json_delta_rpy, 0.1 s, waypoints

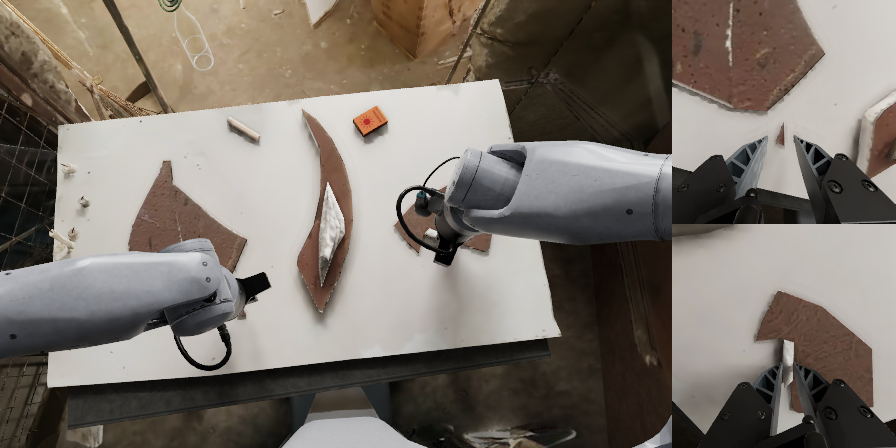R 321 -196 21, -2 2 -100, 90 -43 -2, 12. L 221 163 31, 0 1 -100, 35 -94 -1, 32. Camera 149 3 847, 24 -2 -97, -6 -100 0

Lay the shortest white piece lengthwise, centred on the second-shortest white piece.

{"right": {"position": {"x": -0.4, "y": 0.5, "z": 15.8}, "rotation": {"roll": 0.3, "pitch": 0.1, "yaw": 0.2}, "grip": 0.00}, "left": {"position": {"x": -0.6, "y": 0.3, "z": -0.3}, "rotation": {"roll": 0.1, "pitch": -0.2, "yaw": 0.2}, "grip": 0.43}}
